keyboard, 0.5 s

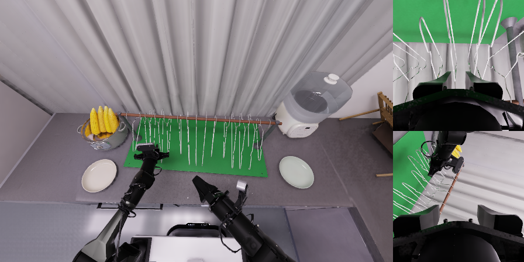R 12 447 87, -64 24 73, -33 -94 1, 60. L -225 650 310, -9 48 87, -100 -4 -8, 21. Camera 865, 0 85 53, 100 0 0

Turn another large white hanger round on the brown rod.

L> a25 f12 w14 k6 q2 l3
